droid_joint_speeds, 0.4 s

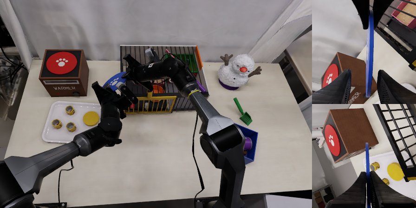R joints 25 122 -112 40 52 38, 464 35 246, 31 69 -65, -35 -56 -75, 4. L joints -50 98 -64 78 48 -48, 403 91 240, 89 11 -45, -32 -55 -77, 31. Camera 3 3 867, 48 -11 -87, -3 -99 10

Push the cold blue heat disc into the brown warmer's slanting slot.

[0.00, -0.01, 0.00, 0.00, 0.00, 0.00, 1.00, -0.01, 0.01, -0.01, 0.00, 0.03, -0.01, 1.00]
